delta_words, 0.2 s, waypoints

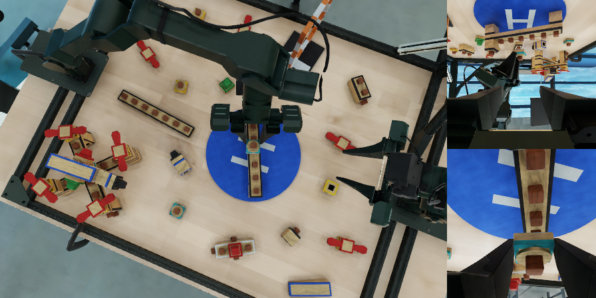R 60 657 122, 1 87 -48, 100 -2 -3, 30. L 230 565 53, -84 48 25, -29 0 -96, 49. Camera 766, -1 99 15, 100 1 0

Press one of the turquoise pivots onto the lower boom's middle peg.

R right 8 down 13 near 8 tipnear 1 ccw 4 tipleft 2 close 11 L right 0 tipaway 0 open 1
